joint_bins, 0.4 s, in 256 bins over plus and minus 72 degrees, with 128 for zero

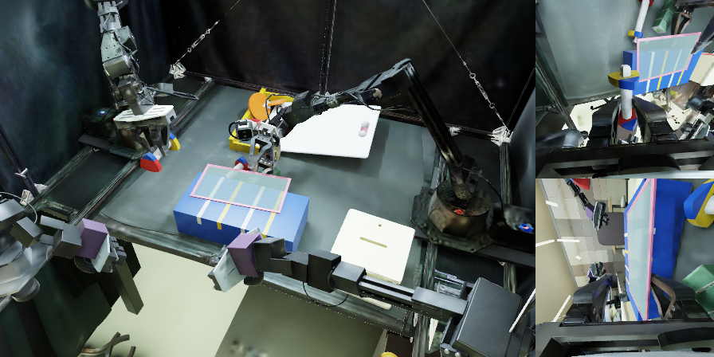R joints -13 42 -7 79 87 -38, -113 36 112, -97 12 -19, 20 1 -98, 62. L joints -49 -19 29 14 67 -148, -202 236 186, -2 -31 -95, 6 -95 30, 16. Camera -799 -279 800, 68 27 -68, 37 -93 0

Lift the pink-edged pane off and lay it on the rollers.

128 128 128 128 128 128 253 128 128 128 128 128 128 0
